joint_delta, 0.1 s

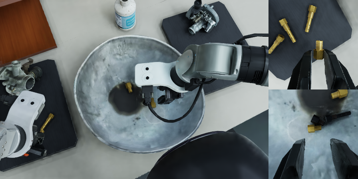R joints -87 -60 74 -11 69 63 23, 280 -86 57, 12 32 -94, 93 -36 -1, 33. L joints -94 76 -85 -3 -84 66 -16, 287 199 71, 18 -15 -97, -63 -77 1, 14. Camera 83 60 690, 34 -14 -93, -38 -93 0

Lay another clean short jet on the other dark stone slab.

R500500500500501501499501 L505497496501505498501486
